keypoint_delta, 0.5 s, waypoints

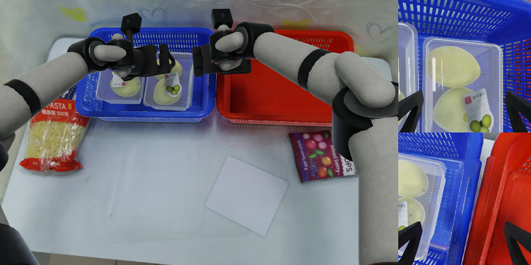R 7 696 465, -24 89 38, 97 19 16, 88. L -142 702 475, 37 81 45, 92 -38 -8, 88. Camera 826, -4 93 38, 100 5 0

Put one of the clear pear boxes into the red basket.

R500500500496499499504501500 L512519498504500499495502500
